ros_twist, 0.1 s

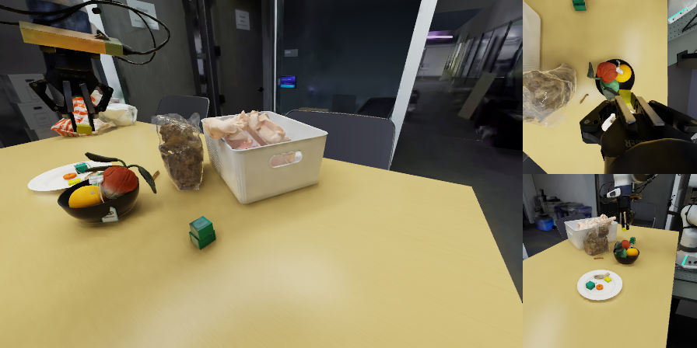R 404 228 224, -14 4 -99, -92 36 14, 27. Camera 153 -347 341, 79 40 -46, 44 -90 -2

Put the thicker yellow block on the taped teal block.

twist: {linear: {x: 0.009, y: -0.283, z: -0.002}, angular: {x: -0.04, y: -0.13, z: 0.05}}
gripper: {position: 0.000}
